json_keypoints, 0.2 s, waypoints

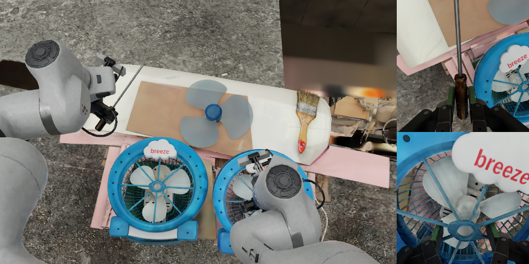R 366 -149 161, 13 -2 -99, 47 -88 8, 63. L 516 297 275, 10 -12 -99, -43 -90 7, 19. Camera 78 -7 1261, 39 5 -92, 12 -99 0
{"right": {"points": [350.9, -147.0, 280.5, 346.4, -113.1, 158.2, 385.7, -185.7, 164.7]}, "left": {"points": [503.3, 311.7, 393.8, 507.2, 279.6, 276.7, 524.1, 314.6, 274.1]}}

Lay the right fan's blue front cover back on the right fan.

{"right": {"points": [357.3, -145.0, 275.2, 363.4, -128.6, 154.5, 383.2, -166.7, 158.0]}, "left": {"points": [550.6, 260.5, 364.6, 559.2, 242.5, 245.8, 563.7, 262.3, 244.9]}}
